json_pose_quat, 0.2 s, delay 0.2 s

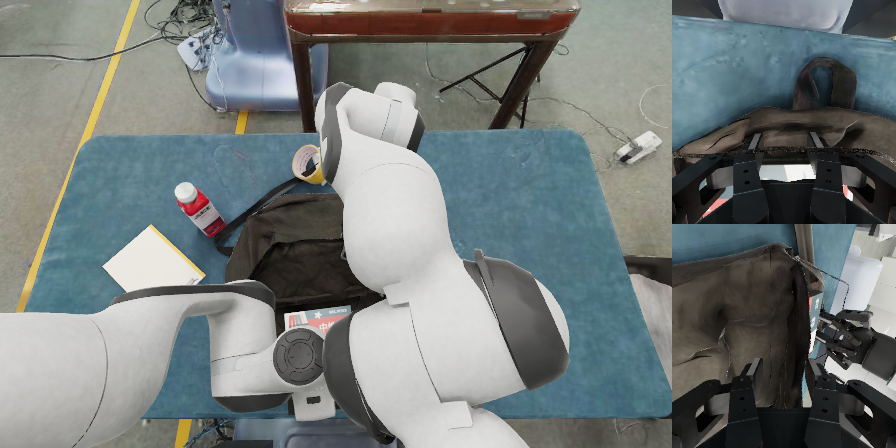R 485 -42 118, -73 31 -61, -67 -13 73, 39. L 257 22 36, 1 0 -100, -10 100 0, 40. Camera 222 -31 861, 39 1 -92, -2 -100 -2
{"right": {"position": [0.485, -0.042, 0.118], "rotation": [0.166, 0.633, -0.638, -0.407], "gripper": 0.039}, "left": {"position": [0.257, 0.022, 0.036], "rotation": [0.006, -0.050, 0.999, -0.002], "gripper": 0.040}}

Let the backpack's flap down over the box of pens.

{"right": {"position": [0.498, -0.038, 0.103], "rotation": [0.192, 0.631, -0.633, -0.406]}, "left": {"position": [0.280, 0.019, 0.033], "rotation": [0.001, -0.047, 0.999, -0.003]}}
